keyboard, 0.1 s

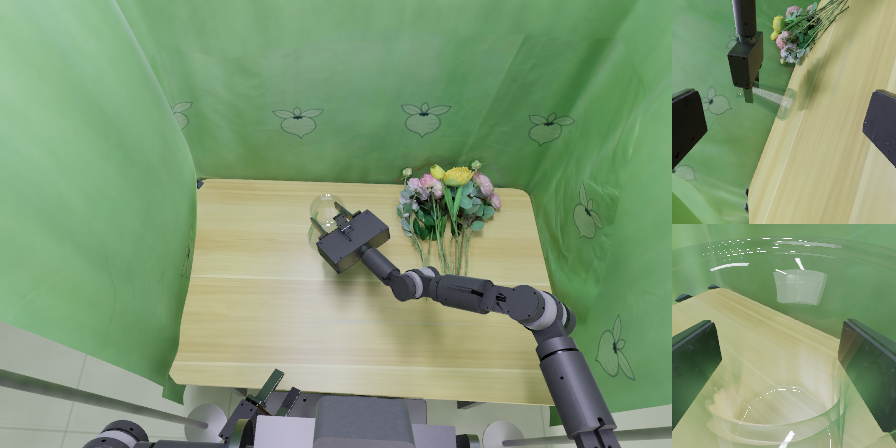R -12 1104 551, -56 35 75, 80 1 60, 66. L -99 1122 140, 51 8 86, 34 90 -28, 86. Camera 1246, 1 90 43, 100 -1 0

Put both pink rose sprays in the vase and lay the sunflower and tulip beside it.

R> f4 x15
